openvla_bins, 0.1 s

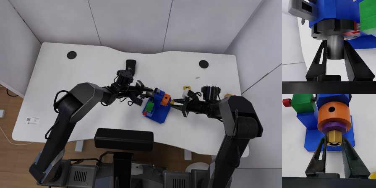R 162 46 904, -82 -10 57, 43 -76 49, 24. L 45 -5 924, 86 6 51, -31 85 43, 26. Camera 947, 1 -38 -93

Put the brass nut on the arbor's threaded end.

128 128 128 115 122 131 35 128 128 128 128 128 128 38
